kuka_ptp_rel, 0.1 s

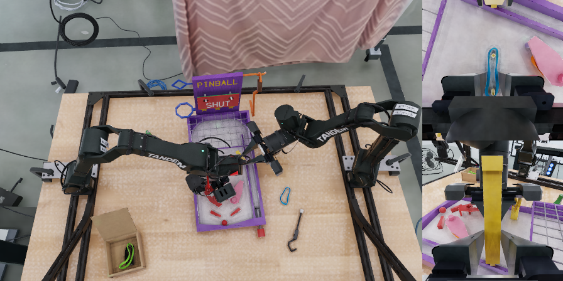R joints -25 95 29 39 -46 155, 48 -76 98, -37 87 -33, 90 42 8, 22. L joints -2 121 89 -43 -12 155, 18 1 42, 19 -25 -95, -90 -42 -7, 17. Camera -312 22 997, 43 1 -90, -2 -100 -2

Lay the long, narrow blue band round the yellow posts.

R: GRIP(18.6)
L: GRIP(30.5)
